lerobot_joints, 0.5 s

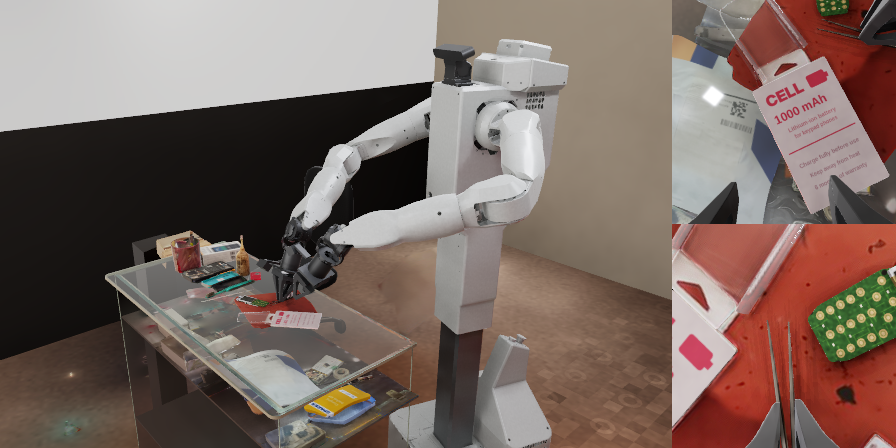R joints -67 -12 90 59 -117 -36 -40, 736 96 28, 36 19 -91, 23 -97 -11, 8. L joints 72 53 -90 -79 53 34 29, 722 252 116, 37 -41 -83, -80 -60 -6, 49. Torso joints -39. Base. Camera 1182 1666 860, -35 -87 -34, -93 37 0
{"right_j1.pos": -67.0, "right_j2.pos": -11.9, "right_j3.pos": 89.9, "right_j4.pos": 58.5, "right_j5.pos": -117.1, "right_j6.pos": -36.1, "right_j7.pos": -40.4, "right_grip.pos": 9, "left_j1.pos": 71.8, "left_j2.pos": 53.2, "left_j3.pos": -89.7, "left_j4.pos": -79.3, "left_j5.pos": 53.1, "left_j6.pos": 33.9, "left_j7.pos": 28.9, "left_grip.pos": 55, "t1.pos": -38.9, "forward.pos": 0.0, "left.pos": 0.0, "turn_left.pos": 0.0}

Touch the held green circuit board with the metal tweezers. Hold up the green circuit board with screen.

{"right_j1.pos": -66.6, "right_j2.pos": -11.8, "right_j3.pos": 90.9, "right_j4.pos": 58.5, "right_j5.pos": -115.2, "right_j6.pos": -35.6, "right_j7.pos": -38.5, "right_grip.pos": 25, "left_j1.pos": 71.8, "left_j2.pos": 53.2, "left_j3.pos": -89.7, "left_j4.pos": -79.3, "left_j5.pos": 53.1, "left_j6.pos": 33.9, "left_j7.pos": 28.9, "left_grip.pos": 56, "t1.pos": -38.9, "forward.pos": 0.0, "left.pos": 0.0, "turn_left.pos": 0.0}
